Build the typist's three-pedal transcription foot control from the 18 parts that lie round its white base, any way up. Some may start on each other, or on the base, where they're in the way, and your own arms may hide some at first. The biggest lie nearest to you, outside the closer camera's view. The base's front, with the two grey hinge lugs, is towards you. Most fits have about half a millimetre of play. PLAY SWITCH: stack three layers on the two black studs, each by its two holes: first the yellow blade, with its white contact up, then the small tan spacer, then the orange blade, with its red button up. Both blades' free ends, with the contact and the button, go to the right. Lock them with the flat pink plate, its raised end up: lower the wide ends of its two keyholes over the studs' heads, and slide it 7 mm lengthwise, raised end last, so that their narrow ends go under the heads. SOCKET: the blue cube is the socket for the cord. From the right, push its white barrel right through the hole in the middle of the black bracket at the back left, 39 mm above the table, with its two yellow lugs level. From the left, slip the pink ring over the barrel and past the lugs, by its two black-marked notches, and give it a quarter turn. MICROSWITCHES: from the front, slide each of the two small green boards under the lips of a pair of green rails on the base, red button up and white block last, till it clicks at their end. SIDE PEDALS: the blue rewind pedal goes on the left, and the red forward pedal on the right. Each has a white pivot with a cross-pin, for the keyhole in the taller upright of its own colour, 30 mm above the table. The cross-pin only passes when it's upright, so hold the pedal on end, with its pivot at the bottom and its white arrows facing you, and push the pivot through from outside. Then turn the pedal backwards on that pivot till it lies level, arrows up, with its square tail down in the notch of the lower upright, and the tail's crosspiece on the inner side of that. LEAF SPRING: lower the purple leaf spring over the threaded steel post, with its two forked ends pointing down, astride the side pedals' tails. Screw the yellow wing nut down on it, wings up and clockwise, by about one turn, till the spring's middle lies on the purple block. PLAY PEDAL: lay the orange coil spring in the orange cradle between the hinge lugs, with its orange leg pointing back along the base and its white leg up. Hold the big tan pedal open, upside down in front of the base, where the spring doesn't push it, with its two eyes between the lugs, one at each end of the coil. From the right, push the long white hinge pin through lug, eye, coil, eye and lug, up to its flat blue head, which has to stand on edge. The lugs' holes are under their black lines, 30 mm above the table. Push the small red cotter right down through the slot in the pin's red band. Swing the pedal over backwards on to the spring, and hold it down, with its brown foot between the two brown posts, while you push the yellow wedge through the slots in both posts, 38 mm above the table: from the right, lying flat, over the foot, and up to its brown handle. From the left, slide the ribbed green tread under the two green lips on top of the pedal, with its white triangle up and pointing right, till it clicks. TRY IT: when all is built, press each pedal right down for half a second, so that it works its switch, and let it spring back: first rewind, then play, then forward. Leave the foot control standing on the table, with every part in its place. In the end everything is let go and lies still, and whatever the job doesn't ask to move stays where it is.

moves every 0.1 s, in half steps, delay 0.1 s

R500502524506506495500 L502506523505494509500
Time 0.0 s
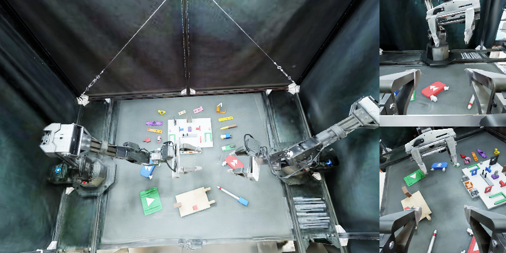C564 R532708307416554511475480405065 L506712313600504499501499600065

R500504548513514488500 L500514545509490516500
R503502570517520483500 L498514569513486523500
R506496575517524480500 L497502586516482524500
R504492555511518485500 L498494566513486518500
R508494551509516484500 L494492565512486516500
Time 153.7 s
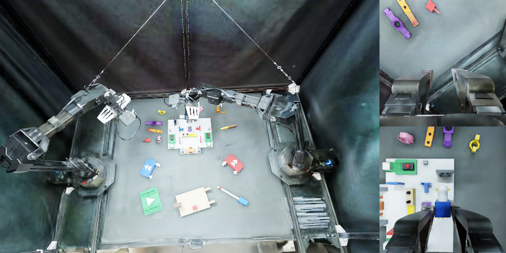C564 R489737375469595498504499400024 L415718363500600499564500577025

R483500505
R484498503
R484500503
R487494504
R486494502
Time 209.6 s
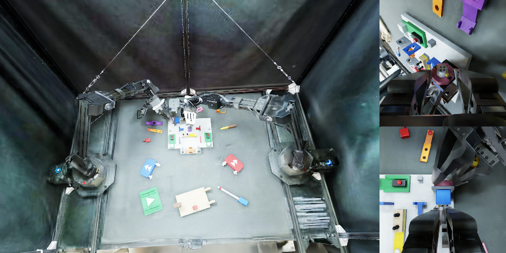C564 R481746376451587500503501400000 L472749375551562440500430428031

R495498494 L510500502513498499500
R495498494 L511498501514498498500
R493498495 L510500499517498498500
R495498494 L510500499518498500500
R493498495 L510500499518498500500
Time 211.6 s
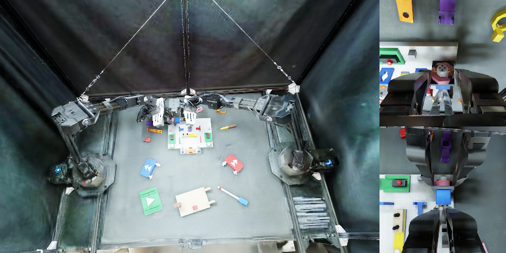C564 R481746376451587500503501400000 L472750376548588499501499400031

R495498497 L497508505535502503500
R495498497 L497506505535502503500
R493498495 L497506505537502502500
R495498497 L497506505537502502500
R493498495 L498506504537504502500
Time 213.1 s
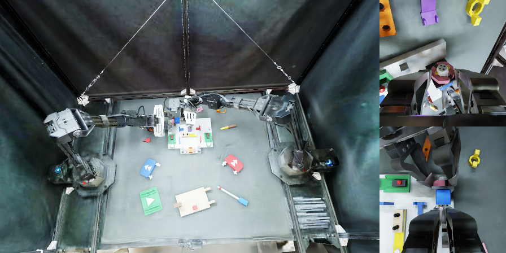C564 R481746376451587500503501400000 L473749377547578541498547412032

R495498497 L497508497
R495498497 L497508497
R495498494 L497508497
R495498497 L497508497
R495498497 L496508498
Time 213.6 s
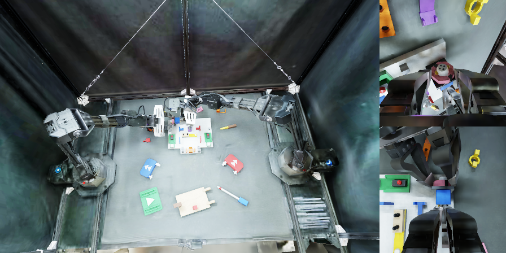C564 R481746376451587500503501400000 L473749377548578541497548412032

R495498497 L497508497
R495498497 L497508497
R495498497 L497506497
R495498497 L497508497
R495498497 L497508497
R495498497 L497506497499502499500
R493496495 L497506497498506491500
R493498495 L497506497499508487500
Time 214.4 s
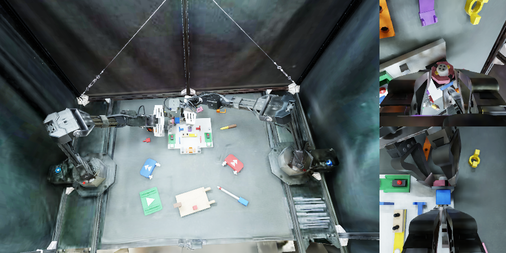C564 R481746376451587500503501400000 L473749377549577540497548412032

R495498497 L497506497501510486500
R495498497 L499506499506506492500
R493498495 L499504499506504495500
R495498497 L496506498509494498500
R495498497 L500502497509494498500
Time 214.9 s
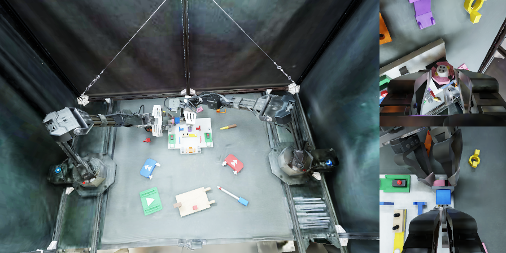C564 R481746376451587500503501400000 L473749377558572539494551414032

R495498497 L496504498508490500500
R493498495 L499502499513488499500
R495498497 L497502500516486499500
R495498497 L496502501517486501500
R495498497 L496500501517488501500
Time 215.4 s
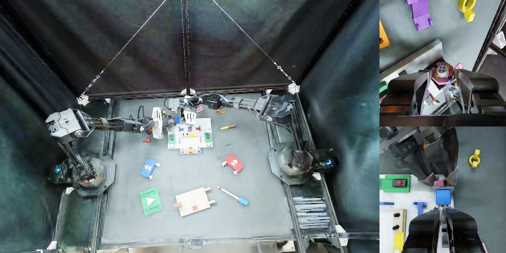C564 R481746376451587500503501400000 L473749377555567550496561421032

R493496495 L497502500515490502500
R493498495 L497500500514492504500
R495498497 L499500501513494502500
R495498497 L496500501507496502500
R495498497
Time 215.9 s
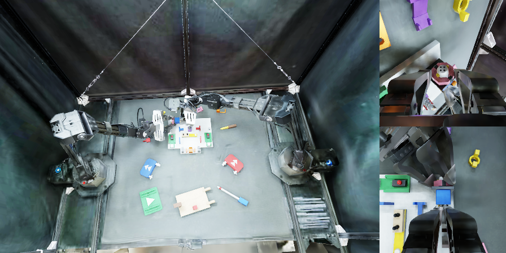C564 R481746376451587500503501400000 L472749377551562560500570429032

R495498497 L497502500
R495498497
R495498497
R496500496
R495498497
R496500496
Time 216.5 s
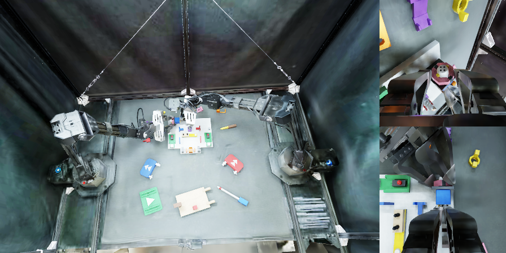C564 R481746376451587500503501400000 L472749377550561561500571429032

R506478497 L499500501500500500514
R517456498 L499500501500500500514
R538448479493506495540 L489488491500500500509
R561458467485512489540 L483474481
R574482466483512483540 L480468475
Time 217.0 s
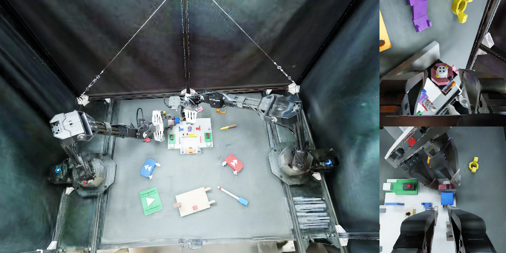C564 R483738373450587499501499400023 L471748377550561561500571429045

R577502460481514479532 L495460464493508495500
R578514452480518478519 L508454458488516492500
R572520452481516479507 L514456458486520494500
R574520450482516476500 L516460464486524496500
R578522452480518475500 L519464470485526498500
